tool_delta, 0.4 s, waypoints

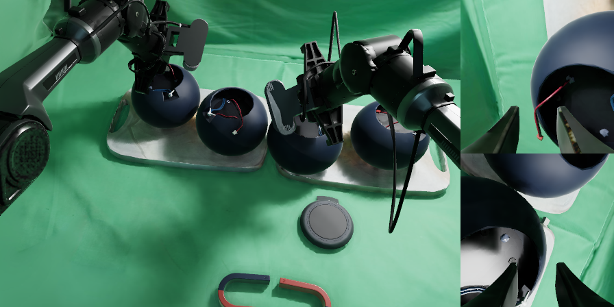R 129 474 469, -17 83 53, -26 -56 79, 27. L -123 472 581, 14 83 54, -23 56 -79, 27. Camera 615, 0 80 60, 100 0 0

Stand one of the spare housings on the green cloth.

R501501535499500500499 L504500534500500501499
